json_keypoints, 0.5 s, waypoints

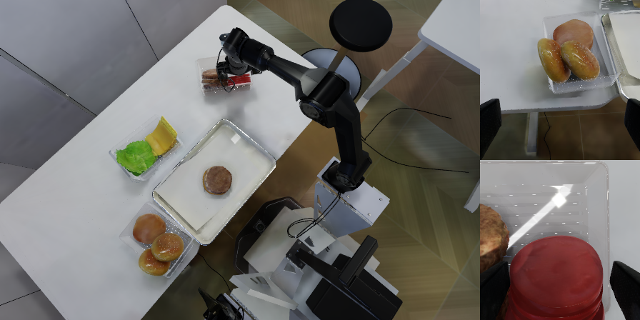R 493 -312 67, 19 -24 -95, -64 -77 7, 83. L 95 289 168, 80 3 -61, 0 -100 -6, 100. Camera 161 42 759, 16 -18 -97, -73 -68 1
{"right": {"points": [470.1, -283.2, 180.6, 526.0, -272.7, 63.0, 460.2, -352.2, 70.1]}, "left": {"points": [0.0, 284.9, 240.5, 95.2, 228.9, 164.5, 95.7, 348.3, 171.2]}}

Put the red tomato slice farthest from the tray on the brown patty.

{"right": {"points": [467.2, -288.2, 188.3, 521.4, -266.7, 71.1, 458.2, -349.7, 73.1]}}
